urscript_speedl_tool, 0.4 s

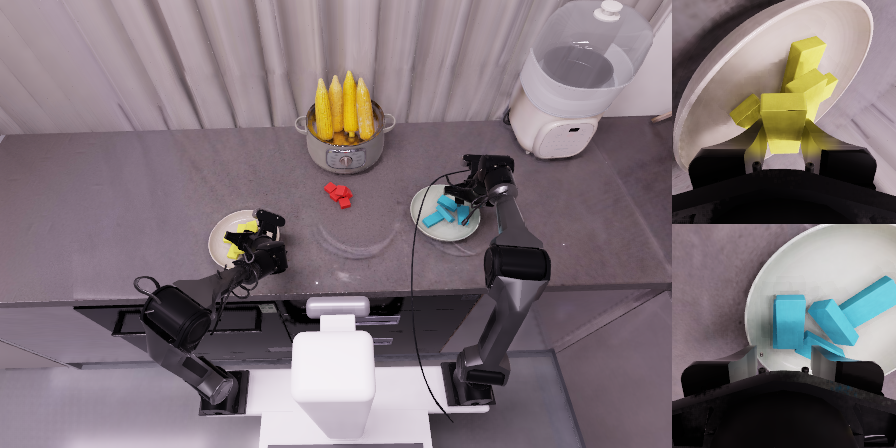R 346 837 621, 6 96 28, -99 2 15, 49. L -258 861 528, -46 64 61, -81 -59 1, 28. Camera 913, -2 83 56, 100 3 0

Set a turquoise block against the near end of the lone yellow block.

speedl(in_tool([0.001, -0.001, 0.000, 0.00, 0.00, 0.00]), a=5) # right
rq_move(112) # right
speedl(in_tool([-0.068, 0.025, -0.081, 0.03, -0.05, -0.02]), a=5) # left
rq_move(255) # left
